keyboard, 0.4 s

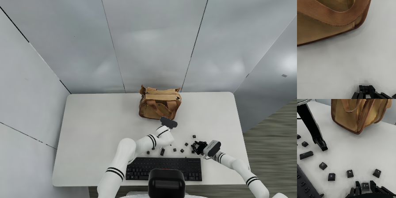R 274 1229 278, -50 71 51, 72 0 70, 27. L 89 1227 297, 8 99 13, 91 -1 -42, 15. Camera 1246, -1 90 43, 100 1 0

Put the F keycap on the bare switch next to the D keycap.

L> r1 w1 x12
